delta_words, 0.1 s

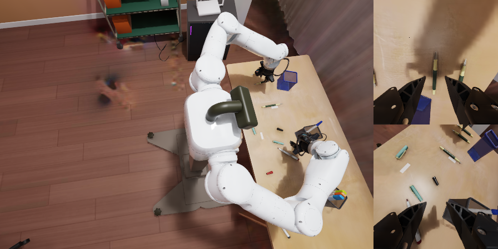R 597 970 254, -3 86 50, 75 -32 58, 44. L 497 1008 669, 16 99 5, -34 0 94, 44. Camera 1060, 0 94 33, 100 0 0

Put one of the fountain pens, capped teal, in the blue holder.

R left 17 down 16 away 2 tipnear 12 ccw 13 tipright 4 open 1 L right 0 open 1
